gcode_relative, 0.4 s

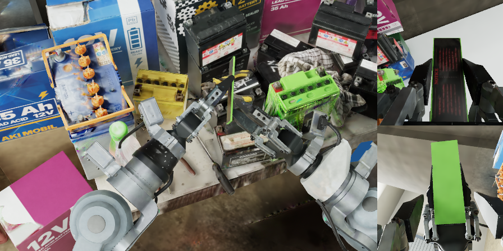R 570 -74 320, 67 67 32, 37 8 -93, 61. L 606 -68 336, 57 -80 20, -36 -3 93, 34. Camera 116 100 1108, 48 -10 -87, -21 -98 0

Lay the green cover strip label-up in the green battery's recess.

T1 G91 G1 X-32.3 Y-45.1 Z-2.0 A0.1 B-0.1 C0.0 S61.0
T2 G91 G1 X5.3 Y3.2 Z-2.3 A13.2 B-8.6 C-7.8 S0.0
